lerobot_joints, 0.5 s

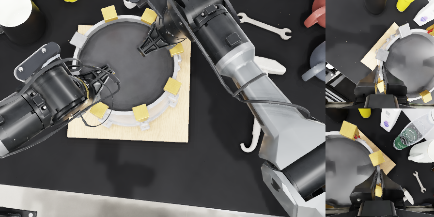R joints 35 121 -115 0 70 -9, 403 -3 137, 24 22 -94, 71 -70 1, 7. L joints -44 87 -68 15 66 -92, 267 134 136, 25 6 -97, 68 -72 14, 9. Camera 101 -26 800, 22 2 -97, 8 -100 0
{"right_j1.pos": 35.3, "right_j2.pos": 121.4, "right_j3.pos": -114.8, "right_j4.pos": 0.2, "right_j5.pos": 69.7, "right_j6.pos": -9.0, "right_grip.pos": 7, "left_j1.pos": -44.2, "left_j2.pos": 87.1, "left_j3.pos": -68.2, "left_j4.pos": 15.0, "left_j5.pos": 66.2, "left_j6.pos": -91.7, "left_grip.pos": 9}

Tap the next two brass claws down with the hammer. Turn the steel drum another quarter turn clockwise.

{"right_j1.pos": 38.5, "right_j2.pos": 115.3, "right_j3.pos": -106.3, "right_j4.pos": -6.8, "right_j5.pos": 69.9, "right_j6.pos": 16.5, "right_grip.pos": 0, "left_j1.pos": -38.8, "left_j2.pos": 88.6, "left_j3.pos": -71.1, "left_j4.pos": 15.9, "left_j5.pos": 66.1, "left_j6.pos": -66.3, "left_grip.pos": 0}
